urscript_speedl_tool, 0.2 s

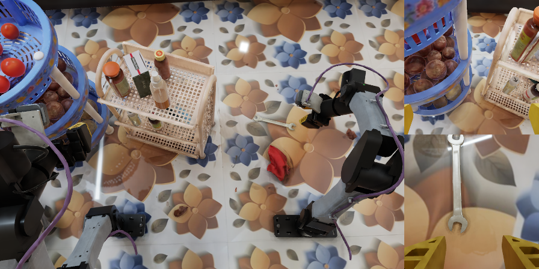R 348 900 390, -49 85 19, 28 -5 96, 44. L -309 562 207, -9 56 83, 99 -2 13, 93. Camera 987, 0 94 33, 100 0 0

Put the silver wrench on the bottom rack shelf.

speedl(in_tool([0.005, -0.001, 0.005, 0.00, 0.00, -0.01]), a=5) # right
rq_move(137) # right
speedl(in_tool([0.000, 0.000, 0.000, 0.00, 0.00, 0.00]), a=5) # left
rq_move(0) # left
